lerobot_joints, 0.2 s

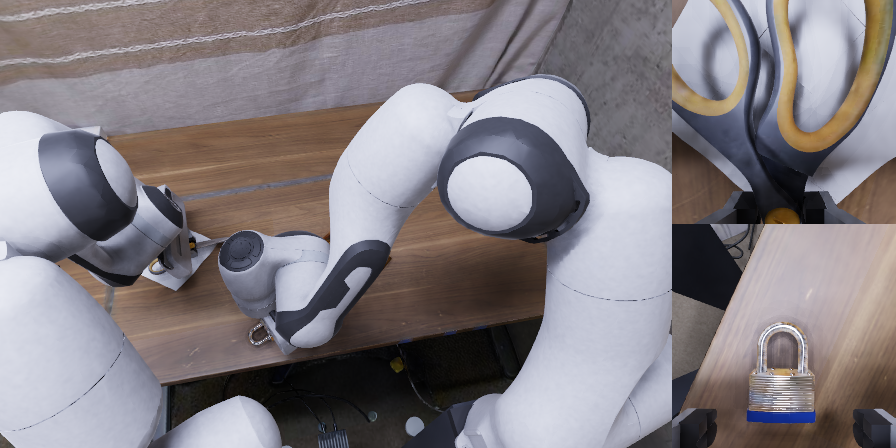R joints 13 31 35 -134 -44 153 16, 295 148 61, 1 -2 -100, 92 40 1, 76. L joints 23 32 -13 -129 -26 156 -15, 513 310 35, 2 -30 -95, 100 9 -1, 22. Camera -42 76 889, 54 -11 -84, -19 -98 0
{"right_j1.pos": 13.2, "right_j2.pos": 31.0, "right_j3.pos": 35.2, "right_j4.pos": -133.7, "right_j5.pos": -44.1, "right_j6.pos": 152.7, "right_j7.pos": 16.4, "right_grip.pos": 98, "left_j1.pos": 22.7, "left_j2.pos": 32.2, "left_j3.pos": -13.0, "left_j4.pos": -128.7, "left_j5.pos": -26.2, "left_j6.pos": 155.5, "left_j7.pos": -14.9, "left_grip.pos": 28}

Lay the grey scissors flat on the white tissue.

{"right_j1.pos": 15.4, "right_j2.pos": 33.8, "right_j3.pos": 32.0, "right_j4.pos": -133.2, "right_j5.pos": -46.9, "right_j6.pos": 156.0, "right_j7.pos": 18.7, "right_grip.pos": 100, "left_j1.pos": 23.0, "left_j2.pos": 34.7, "left_j3.pos": -13.2, "left_j4.pos": -126.9, "left_j5.pos": -25.9, "left_j6.pos": 156.1, "left_j7.pos": -13.8, "left_grip.pos": 21}
